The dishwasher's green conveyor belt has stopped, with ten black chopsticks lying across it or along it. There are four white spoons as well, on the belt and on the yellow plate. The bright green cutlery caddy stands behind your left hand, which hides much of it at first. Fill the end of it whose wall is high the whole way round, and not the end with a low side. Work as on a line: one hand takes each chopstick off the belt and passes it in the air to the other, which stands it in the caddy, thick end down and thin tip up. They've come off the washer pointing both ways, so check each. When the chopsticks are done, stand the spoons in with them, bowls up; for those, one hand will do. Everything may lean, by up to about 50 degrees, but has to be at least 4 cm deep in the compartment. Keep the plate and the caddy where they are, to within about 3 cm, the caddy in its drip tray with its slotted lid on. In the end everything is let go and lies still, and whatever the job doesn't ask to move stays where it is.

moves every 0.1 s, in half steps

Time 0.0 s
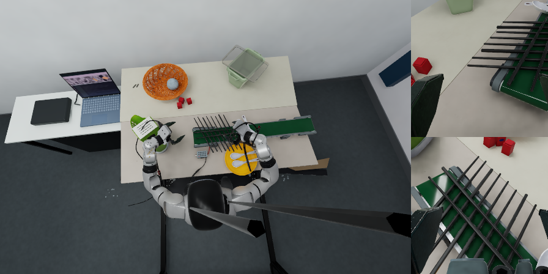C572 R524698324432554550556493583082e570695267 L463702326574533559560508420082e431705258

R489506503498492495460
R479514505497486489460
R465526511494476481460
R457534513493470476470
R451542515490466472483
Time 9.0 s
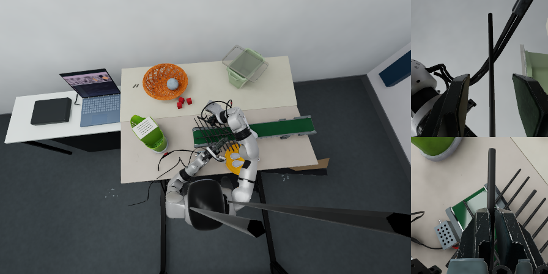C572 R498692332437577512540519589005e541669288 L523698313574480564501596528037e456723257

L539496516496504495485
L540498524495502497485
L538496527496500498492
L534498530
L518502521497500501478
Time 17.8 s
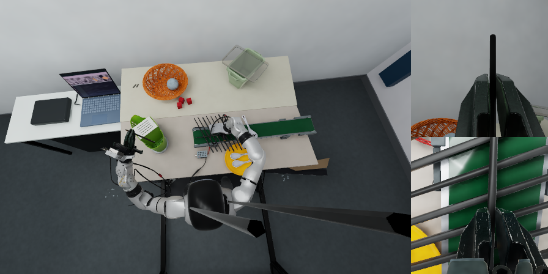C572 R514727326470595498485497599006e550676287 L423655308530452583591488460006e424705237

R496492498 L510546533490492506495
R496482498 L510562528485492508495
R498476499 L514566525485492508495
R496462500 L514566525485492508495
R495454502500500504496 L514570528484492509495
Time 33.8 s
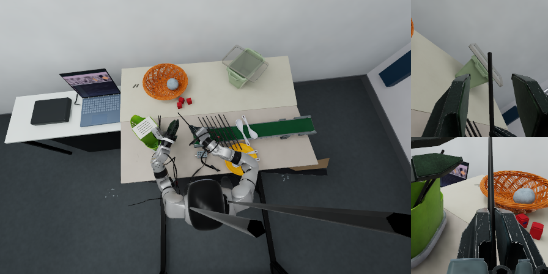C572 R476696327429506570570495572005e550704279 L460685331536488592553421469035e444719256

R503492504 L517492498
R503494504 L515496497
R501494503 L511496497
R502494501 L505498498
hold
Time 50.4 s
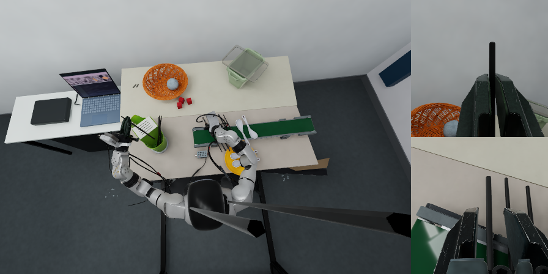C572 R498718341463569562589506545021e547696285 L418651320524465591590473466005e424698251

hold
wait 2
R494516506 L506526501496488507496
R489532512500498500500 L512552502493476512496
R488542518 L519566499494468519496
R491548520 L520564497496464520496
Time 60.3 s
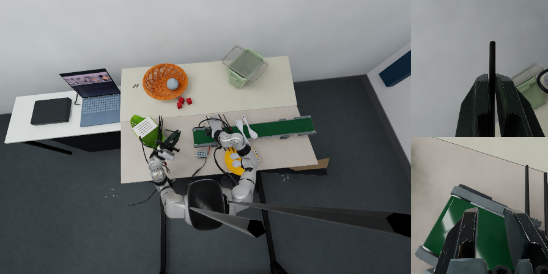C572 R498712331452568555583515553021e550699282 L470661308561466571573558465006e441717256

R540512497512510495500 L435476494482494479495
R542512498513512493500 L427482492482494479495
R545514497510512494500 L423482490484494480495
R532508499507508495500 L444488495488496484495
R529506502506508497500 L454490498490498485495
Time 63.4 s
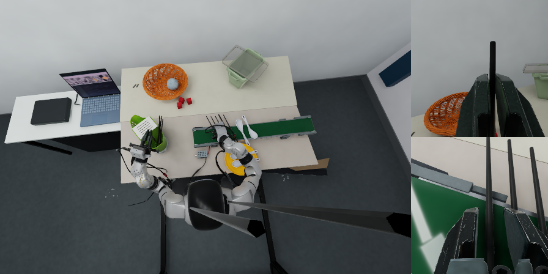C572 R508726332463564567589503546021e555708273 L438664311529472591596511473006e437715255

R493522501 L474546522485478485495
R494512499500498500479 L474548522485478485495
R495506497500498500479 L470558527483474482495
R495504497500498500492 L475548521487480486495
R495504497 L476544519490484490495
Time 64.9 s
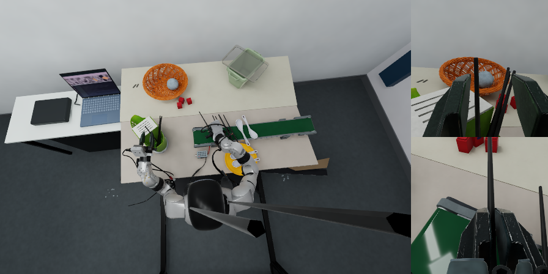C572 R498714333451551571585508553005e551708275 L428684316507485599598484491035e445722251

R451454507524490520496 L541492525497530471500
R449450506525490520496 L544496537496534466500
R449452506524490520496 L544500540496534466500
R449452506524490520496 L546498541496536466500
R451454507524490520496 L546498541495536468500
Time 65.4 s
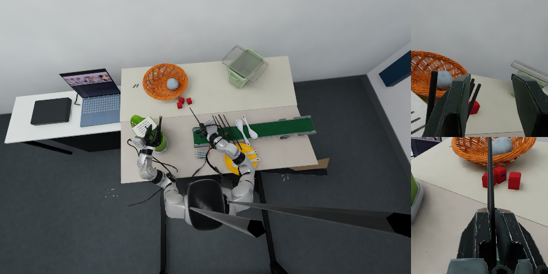C572 R487706334439531573579511561005e547710276 L436682324526482595587461469035e446717260

R451454506524490520496 L546498541495536468500
R451452506524490520496 L548496542495536468500
R450452505524490520496 L549494540496536466500
R450452505524490520496 L549494540497536467500
R469466503516492513496 L537498524498524478500
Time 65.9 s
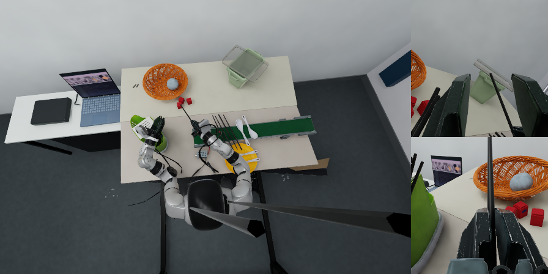C572 R477698335431511572572512568005e541711277 L444681333542476587565440453035e448712267

R473470504515494510496 L532494522499522481500
R471468503517494511496 L534488521501522482500
R467466503516494513496 L535488523502524480500
R478476499511496508496 L525490513501516489500
R482478499510496507496 L523490512502514492500
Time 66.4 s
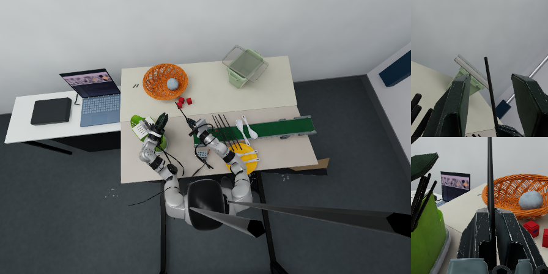C572 R472694336428501570569512571005e537711278 L448681338550472582550432447035e449709270

R482478499510496507496 L519486510504512493500
R480476498510494507496 L521488511503512490500
R480476498511494506496 L520488509503512490500
R480478498511496506496 L520486509505512491500
R480478498510496507496 L522486510505512491500
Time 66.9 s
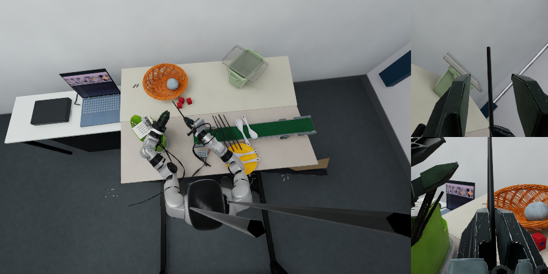C572 R469692336427494568567511573005e535711278 L451680340553468578540428444035e449706272

R483480498508496507496 L519486508504510493500
R488482496505496503496 L514486503504506497500
R493486496 L510488499
R493488496 L508486498
R493488496 L508486498
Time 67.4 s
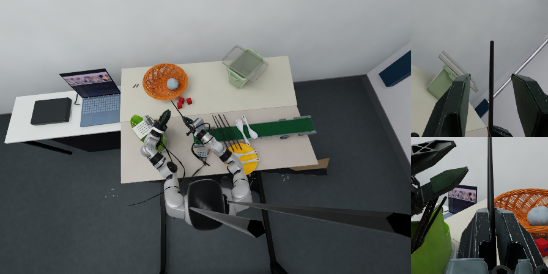C572 R468691336426492567566511574005e534711278 L452680341554467577537427443035e449706272

R495488497 L508486498
R497494496 L506488497
R497496496 L504492497
L503496499
hold
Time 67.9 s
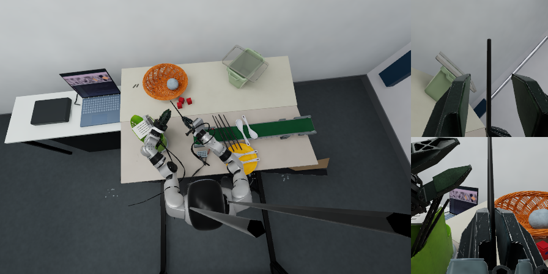C572 R467690336425491566565510575005e534710279 L453678341555466576537428441035e449705273

hold
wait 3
R512498502 L513498500
R522496501 L527494501
R536492501 L541490500500500500487
R544494499 L546488500498500499487
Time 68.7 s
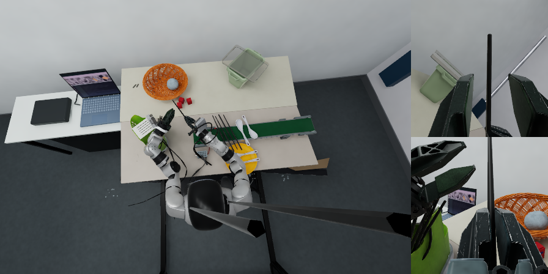C572 R472689336426491566566509575005e537710279 L459677341556466576536428441027e453706274

R548492499 L548488503498500499492
R548490499 L547490510
R531494501 L543492521
R515498501 L537490532
R504502500 L531492539
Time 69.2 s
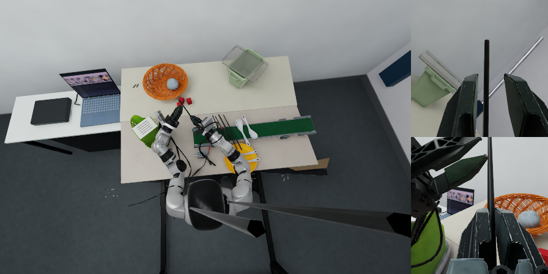C572 R478687336425491566565509575005e542710278 L468673345555464575535428440022e460705276

R504504502 L528496540
R505504503 L517502527496498503478
R505504503 L510508515496498503478
R504504502 L504508505498498504492
R504504502 L504506502
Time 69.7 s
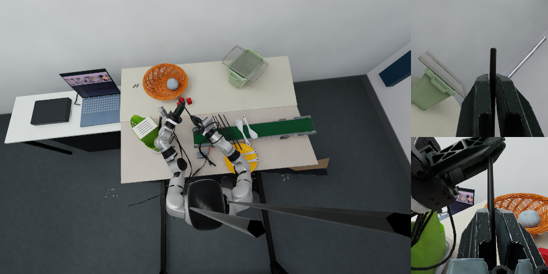C572 R478687336425491566565510575005e542710278 L471673349555465576536428441005e461702277

L504504502
L502504501
R500500500500502500518 L502504501
R501498498500502500518
R510490494500500500512 L495500497
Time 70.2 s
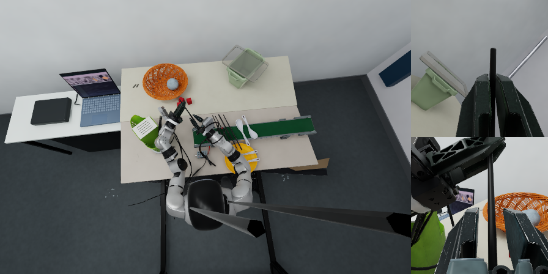C572 R479687336425491566565510575021e543710277 L471673349555465576537428441005e461702277

R517480486 L489496494501498503496
R532484483496502495500 L469484481505494507496
R542494482491506491500 L449474472510490510496
R545516484483508484500 L438464464513490514496
R543532487480510482500 L438460460514490512496
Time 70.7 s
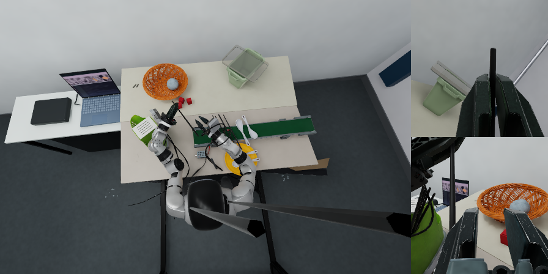C572 R487687333428500569569511572021e550709276 L462668344553466578547435440005e456702276

R535534489482510483500 L449466464512494511496
R536536492481510481500 L451468464513494509496
R542540493479512480500 L445466463512492511496
R540540494480510482500 L448468465513492509496
R540540494480510482500 L447468464513492509496
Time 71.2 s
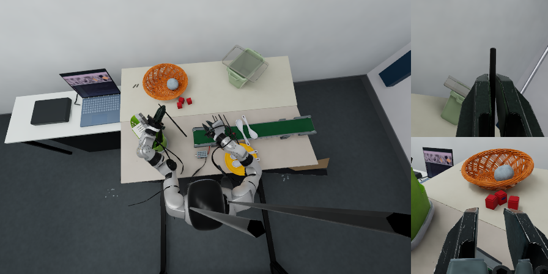C572 R494695331434519573575512565021e555707273 L451661338550463578557445438005e449701275

R542542493481512481500 L443466462512492511496
R541540495483512482500 L447470464510492510496
R542540493481512481500 L447472464510492510496
R546542495479512480500 L442472464513492509496
R541540495481510481500 L445476468511492508496
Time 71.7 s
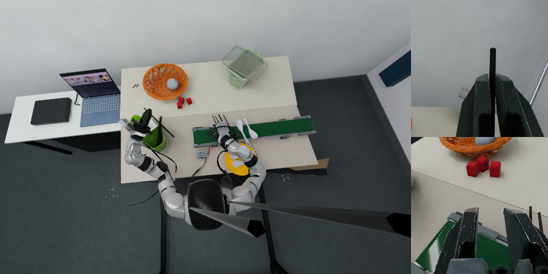C572 R504704330445541573582509557021e560705272 L437654329548461579567459439005e439697271

R542542493480512482500 L443482467513492509496
R544544494478512481500 L442488464510492510496
R545542497480512482500 L439490465511490508496
R530526498487508486500 L462496477507494504496
R525520500490508490500 L465498481507494504496
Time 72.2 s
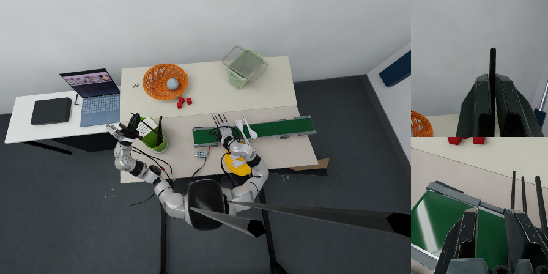C572 R511712328455556570586506550021e562704271 L428651323547458578573469439005e432695266

R525520500491508491500e498502499 L465498481505494503496
R524518502491508491500 L460498481504492505496
R524516502493506492500 L468500483505494503496
R521516500493506492500 L472500485504494502496
R518510501494506494500 L475500487
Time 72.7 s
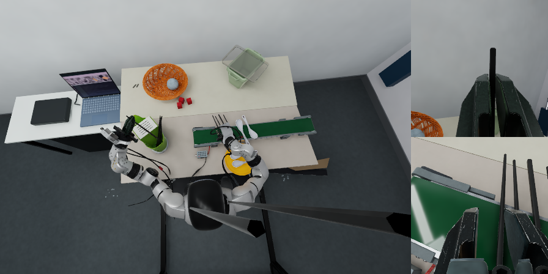C572 R514715328461562568588504547021e562704271 L423651320546457578576474440005e430695263

R517512502494506494500 L474498486504494502496
R517512502494504494500 L473500488504496502496
R517510502497504494500 L473500488504494502496
R513506500498504495500 L478500490
R511504501 L486502492
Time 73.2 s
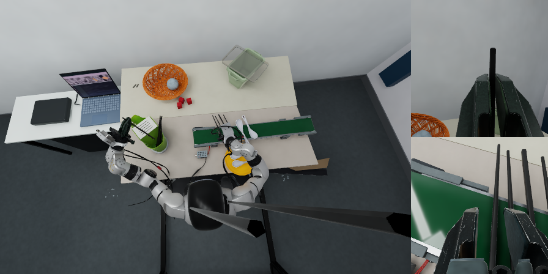C572 R516717328464565567589503545021e562703271 L420650318546457578577476441005e428694262

R506504501 L489502494
R506504501 L489500494
R506504501 L489498494
R506502501 L489500494
R506502501 L493500496
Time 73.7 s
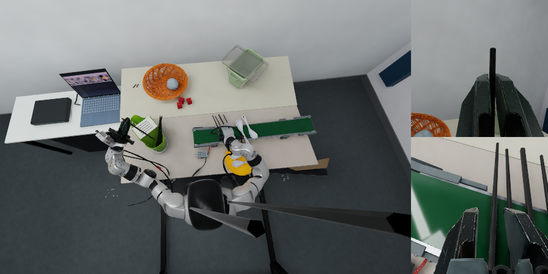C572 R516717327465565567589502545021e563703271 L419650318545456578578476442005e428694261

R504502500 L495500497
hold
hold
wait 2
Re518474501
Re532448499
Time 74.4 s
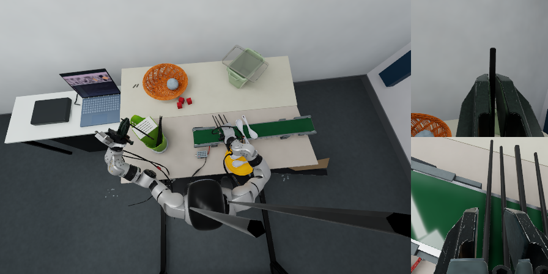C572 R518717328468566568590499543021e564701270 L419650318544456578578476442005e428694261

R494498499e534430500
R486500497497498505500e521442502
R496504498
R504504500
R511498506
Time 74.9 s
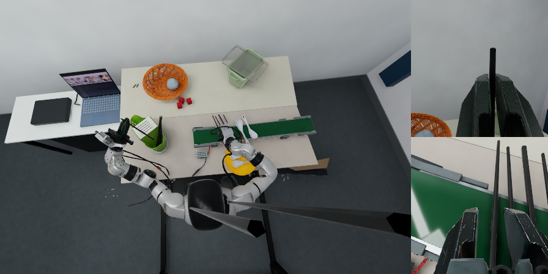C572 R516717327465566567589502545021e568694271 L419650318544456578578476442005e428694261

R511498506
R506498506
R504498502
hold
hold
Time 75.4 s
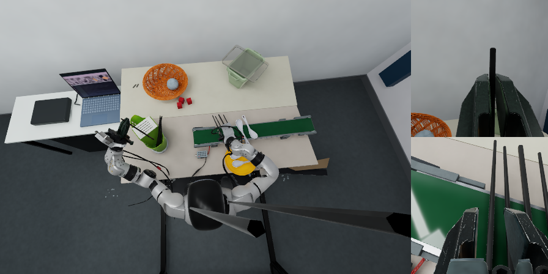C572 R517717328466566567590502544021e568692271 L419650318544456578578476442005e428695261

hold
hold
R494514511502502501500 L505520503497488505496
R489530521501506503500 L509540505493476508496
R488542530502510501500 L513554505492464514496
R492548532503512499500 L515552501493460517496
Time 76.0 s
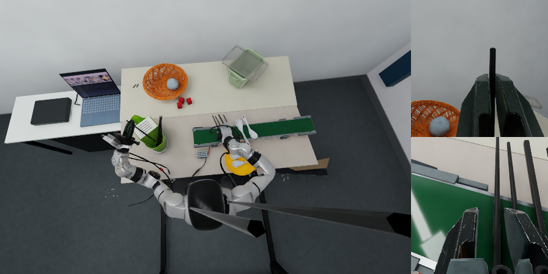C572 R515722330466566567591504542021e566695272 L420658319537462585585476453005e431702260

R496540525504508497500 L515554501492456519496
R499532518504504497500 L514554503492456519496
R502520508502502496479 L514556503492456519496
R501512503501500498479 L514556503493456521496
R500506500501500498492 L516552504494462519496
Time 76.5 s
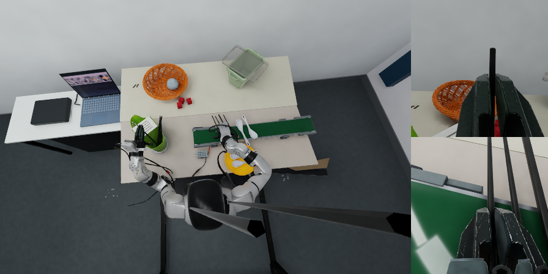C572 R514727333470565570592502538005e563699273 L423675320509474596598486487005e441717256

R500506500 L516548504496468516496
R499486497 L516544504499480511496
R499468497 L516542504501492507496
R487446495505496503496 L510522503503496504524
R477432497512494507496 L505506503504498502524
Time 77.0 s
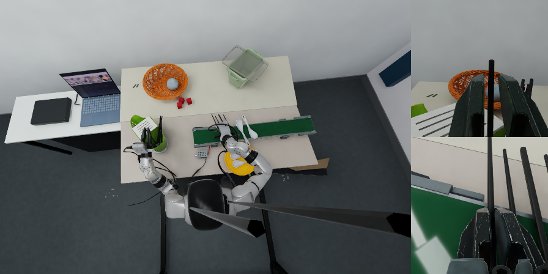C572 R513722333469563571592502539005e563697274 L426684321499476597600491498019e448723251

R463442493522492510496 L505500482503500499516
R454450493527490512496 L506500460
R448452495535490515496 L520498459502512492508
R451454494536490513496 L532492470502522488508
R449458493536490513496 L544492494502532480505
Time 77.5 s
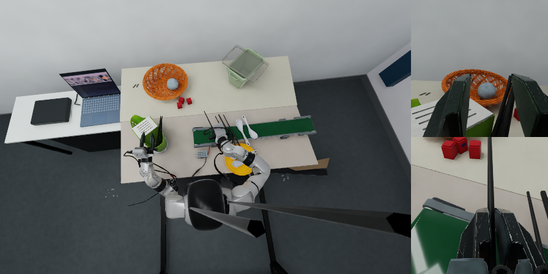C572 R503712332459545579589501546005e561700274 L429683315505476597599488492034e448724248

R450460491534490514496 L552492510502536476500
R450458491534490514496 L555492521501540473500
R450458491535488512496 L554496522498540474500
R448460490536488513496 L556496523498540474500
R449460489536490513496 L556496523500540475500
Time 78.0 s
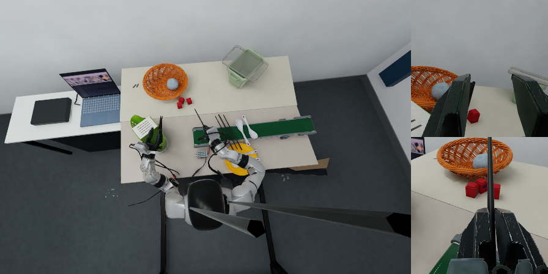C572 R492704330449519584585498552005e557705274 L439681319526472592589471466035e449722254

R451462490535490512496 L556496523500540475500
R451462490535490512496 L556494523500540475500
R451460490535490512496 L560492523501542473500
R449456489536488513496 L561492522501542473500
R452460488535490512496 L558494520500540475500
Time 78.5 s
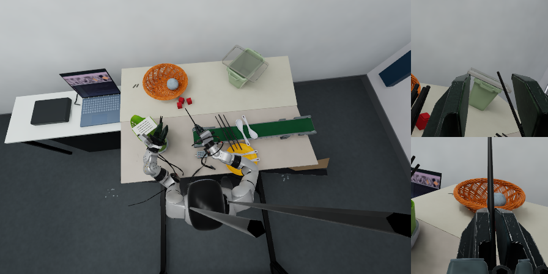C572 R482696328442494581582493557005e550709275 L449679324545464582569456443035e451719260

R458466489531490510496 L551494516500536479500
R465472490526492507496 L543494514500530484500
R477480492516494504496 L532494508501520489500
R480482491513494505496 L528494506500516491500
R480484491512494504496 L527492505502516492500
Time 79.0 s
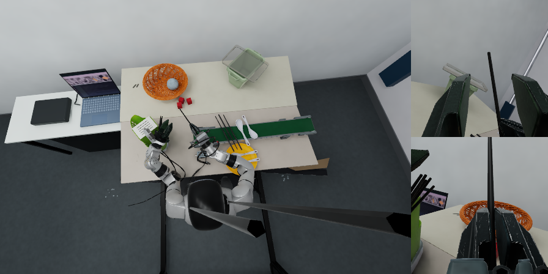C572 R477692328440480577580489559005e545710276 L455679327553461575555449434035e452718263

R478482490513494505496 L527492505503516490500
R479484489512494504496 L527492505503516490500
R479484489512494504496 L525490504505514491500
R479484489512494504496 L525490504504514493500
R481486490512496504496 L523490503504514493500
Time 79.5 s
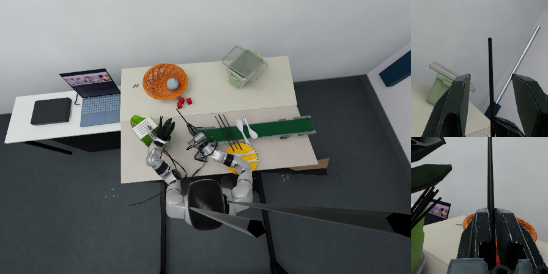C572 R473690327439473574579487560005e542711277 L458679328557457571547446430035e453717264

R487490491508496502496 L520490502503510495500
R490492493 L514490499504506497500
R492492493 L513490498
R492494493 L513492498
R493494492 L513492498
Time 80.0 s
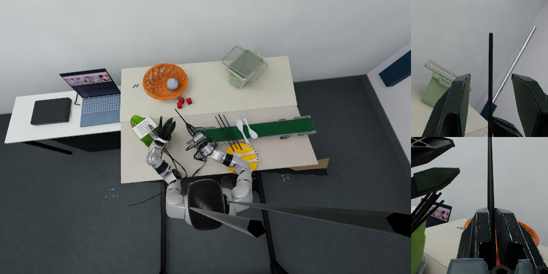C572 R473690327438471573578486561005e541711277 L459678328558457569545446429035e453716265

R493494492 L513492498
R493496492 L508492498
R496496495 L505494498
R497496496
hold
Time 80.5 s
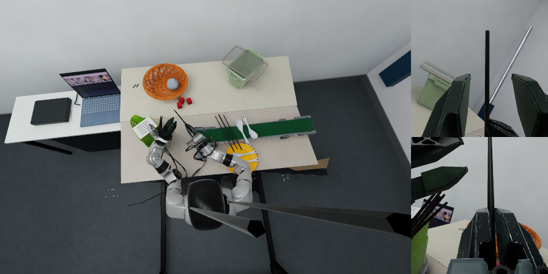C572 R472689326437471572577485562005e541711277 L460677328558455568543447427035e453716265

hold
hold
hold
L508496511
L515490519
L521488529498500499486
